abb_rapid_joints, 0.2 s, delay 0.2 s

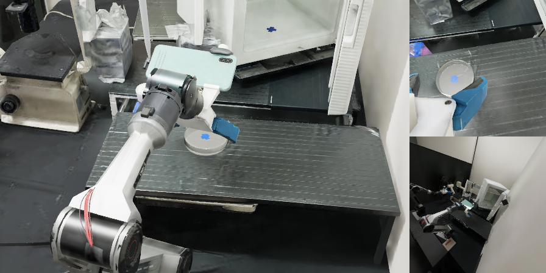R joints -10 47 -52 3 54 135, 278 -27 42, 70 -12 -70, -16 -99 1, 119. Camera -564 -175 696, 78 13 -62, 17 -99 0
MoveAbsJ [-9.7,47.3,-52.2,3.0,54.0,135.1], vmax, fine, tool0;
g_MoveTo 118.9;

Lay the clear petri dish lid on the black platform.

MoveAbsJ [-9.7,48.0,-48.6,3.1,49.7,135.0], vmax, fine, tool0;
g_MoveTo 103.3;
